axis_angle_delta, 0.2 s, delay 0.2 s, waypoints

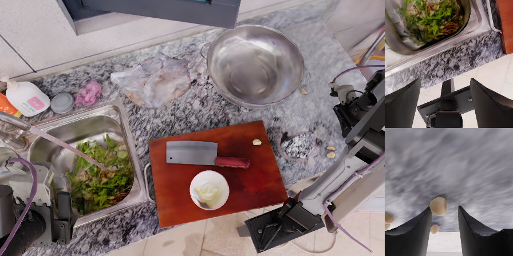R 188 -651 13, -1 -1 -100, 4 -100 1, 33. L 188 227 272, 53 -23 -82, -41 -91 -1, 64. Camera 46 -25 859, 37 -13 -92, -34 -94 0

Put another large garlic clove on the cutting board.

right position: 0.2 0.1 1.3; rotation: 0.52 -0.79 -0.34 0.8; gripper: 0.0
left position: 0.0 0.0 0.0; rotation: -0.54 -0.39 0.75 0.6; gripper: 6.4
